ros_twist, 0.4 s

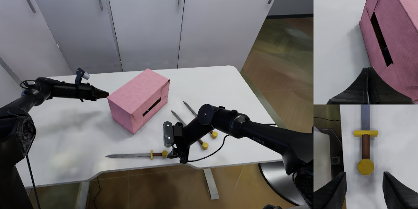R 241 -77 52, 2 46 -89, 100 -5 -1, 41. L 494 180 105, 34 -77 -55, -78 -55 29, 0. Camera -15 -10 607, 65 -5 -76, -7 -100 0

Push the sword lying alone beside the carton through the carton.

right_twist: {linear: {x: 0.002, y: 0.015, z: -0.028}, angular: {x: 0.00, y: 0.00, z: 0.00}}
right_gripper: {position: 0.042}
left_twist: {linear: {x: 0.000, y: 0.000, z: 0.000}, angular: {x: 0.00, y: 0.00, z: 0.00}}
left_gripper: {position: 0.000}
